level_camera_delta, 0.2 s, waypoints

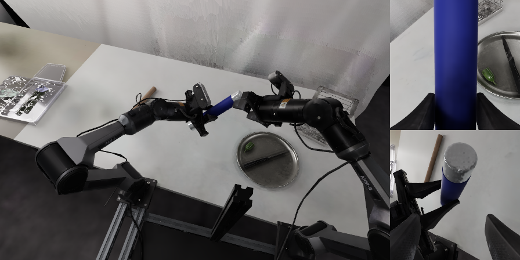R 152 486 394, -55 64 53, 74 67 -5, 61. L 63 572 449, 76 53 38, 33 20 -92, 36. Camera 833, 1 83 55, 100 -1 0

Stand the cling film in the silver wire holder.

R499483497503500503501 L501479497506499494464
